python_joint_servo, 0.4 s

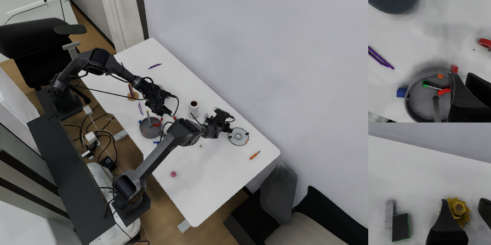R joints 4 160 -101 -36 -19 26, 603 -202 31, 73 27 -63, 35 -94 0, 44. L joints -42 139 -89 17 42 -81, 351 26 78, 16 7 -98, 43 -90 1, 14. Camera -2 -611 1095, 34 43 -84, 78 -62 0
right.servo_j([0.074, 2.796, -1.770, -0.636, -0.333, 0.454])
right.gripper.move(0.044)
left.servo_j([-0.725, 2.420, -1.547, 0.289, 0.732, -1.413])
left.gripper.move(0.014)

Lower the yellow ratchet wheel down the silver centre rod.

right.servo_j([0.080, 2.801, -1.773, -0.654, -0.319, 0.468])
right.gripper.move(0.045)
left.gripper.move(0.013)
